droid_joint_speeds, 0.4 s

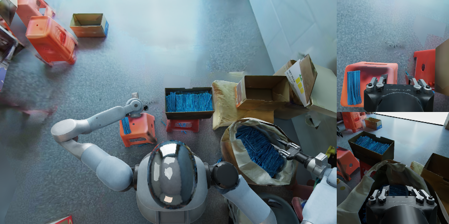R joints -153 49 114 91 52 1 -76, 153 -589 699, 62 39 -68, 53 -85 0, 41. L joints -19 -35 70 -113 -142 16 -65, 440 195 495, 26 -1 -96, 10 -99 4, 46. Camera 46 3 1677, 30 1 -95, -2 -100 -1

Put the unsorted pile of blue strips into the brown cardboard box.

[0.00, 0.00, 0.00, 0.00, 0.00, 0.00, 0.00, 0.60, 0.15, 0.23, 0.11, 0.00, 0.26, -0.02, 0.22, 0.54]
